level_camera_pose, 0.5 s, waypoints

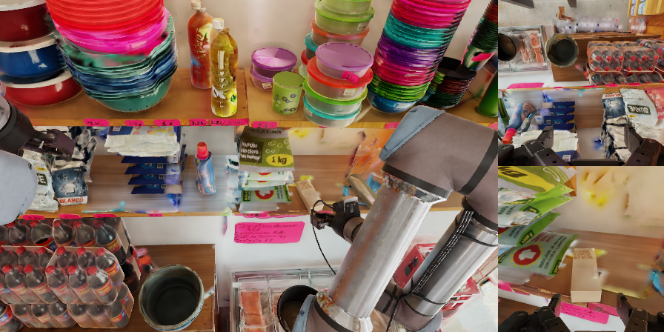R 277 812 629, -24 55 80, 96 0 29, 72. L -385 451 465, -4 89 45, -100 -2 -3, 87. Camera 863, 3 70 71, 100 -5 0
R569703407476555580596500529072 L404613366496589545400498497087

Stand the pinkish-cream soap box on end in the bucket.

R565711418476555580596500529072
